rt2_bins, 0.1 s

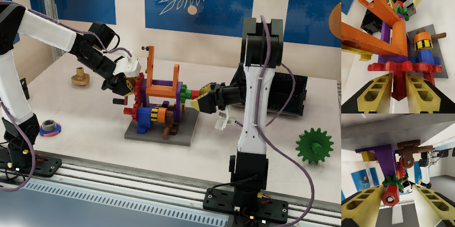R 303 -107 108, -10 97 -23, -99 -7 14, 55. L 300 85 122, 34 -65 -68, -92 -7 -39, 22. Camera -816 -344 756, 82 23 -52, 27 -96 0

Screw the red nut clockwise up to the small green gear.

0 128 128 128 129 114 128 103 128 128 128 128 128 128 255
